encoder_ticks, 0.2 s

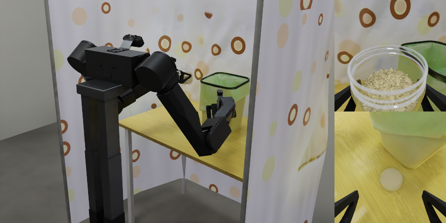R joints -25 22 9 -82 -35 37 60, 636 -188 149, 54 51 -67, 69 -73 0, 99. L joints 37 -12 -21 78 23 -4 -21, 764 111 299, 92 -38 -3, -38 -92 -2, 85. Torso joints 55. Base. Camera -974 -1075 838, 75 57 -34, 60 -80 0
1763,2297,2146,1112,1647,2469,2736,99,2464,1915,1814,2935,2310,1999,1813,85,55,0,0,2048

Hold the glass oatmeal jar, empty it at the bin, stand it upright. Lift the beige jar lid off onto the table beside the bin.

1763,2297,2146,1112,1647,2469,2736,100,2447,1923,1812,2907,2292,2006,1852,44,55,0,0,2048
